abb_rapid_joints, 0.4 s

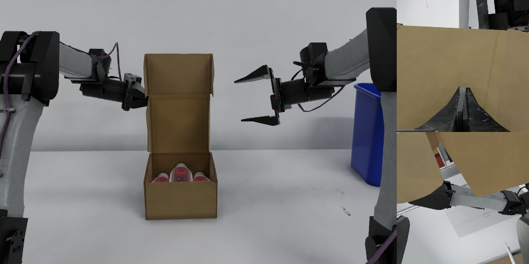R joints 5 102 77 -15 -68 69, 381 -106 257, 21 95 -25, -34 -17 -93, 87. L joints -4 126 108 -30 73 -42, 463 112 229, 13 -97 -22, 3 -22 98, 0. Camera -398 -15 464, 94 2 -35, 2 -100 0
T_ROB_R: MoveAbsJ [4.8,102.3,76.5,-14.6,-67.8,69.0], vmax, fine, tool0;
T_ROB_R: g_MoveTo 87.0;
T_ROB_L: MoveAbsJ [-3.5,126.1,107.6,-30.2,73.4,-42.3], vmax, fine, tool0;
T_ROB_L: g_MoveTo 0.0;

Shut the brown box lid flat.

T_ROB_L: MoveAbsJ [-4.2,119.9,99.4,-27.4,71.2,-40.7], vmax, fine, tool0;
